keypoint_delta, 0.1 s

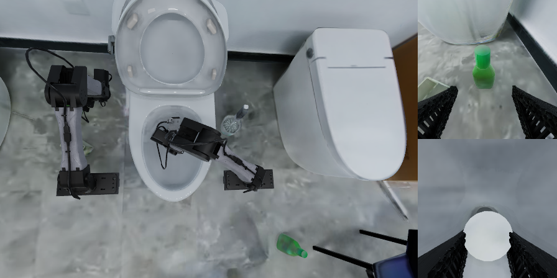R 1 1104 237, 0 88 48, 100 -3 6, 55. L -456 1082 392, -82 57 9, 11 0 99, 94. Camera 1309, 15 97 19, 99 -16 0

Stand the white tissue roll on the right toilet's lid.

R506437494552502500471503492 L500500500500500504499500495
